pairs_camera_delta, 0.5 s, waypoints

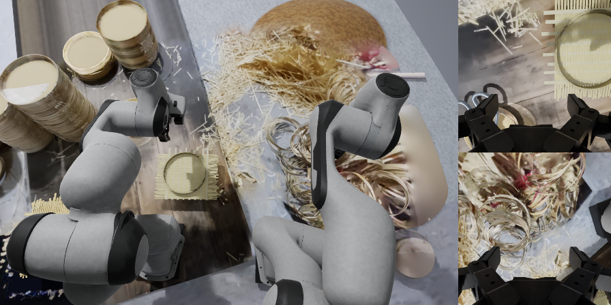R 337 -33 895, 1 33 95, -43 86 -29, 85. L -224 -93 1055, 0 32 95, -4 95 -32, 85. Camera 1541, 0 -32 -95

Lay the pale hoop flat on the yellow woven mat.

done
